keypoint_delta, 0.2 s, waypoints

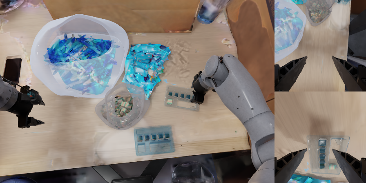R 248 820 358, -17 98 4, -20 1 -98, 70. L -348 685 221, 23 97 4, 19 -1 -98, 70. Camera 848, 0 91 41, 100 0 0

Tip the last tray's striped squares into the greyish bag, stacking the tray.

R500504500500499495502499504 L501500499500500497497500505
